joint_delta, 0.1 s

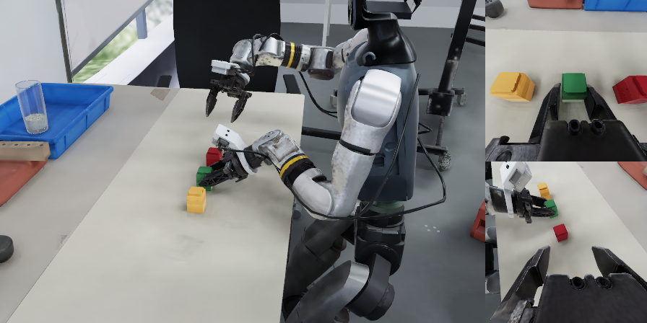R joints -47 -52 22 11 21 30 70, 334 -121 99, 20 69 -70, 96 -29 0, 63. L joints -23 11 -36 -15 -45 36 65, 327 44 25, 86 8 -50, 10 -100 0, 32. Camera 38 938 567, 20 -86 -47, -97 -23 0

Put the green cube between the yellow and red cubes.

R500500500500500500500501 L498496493509504505495523
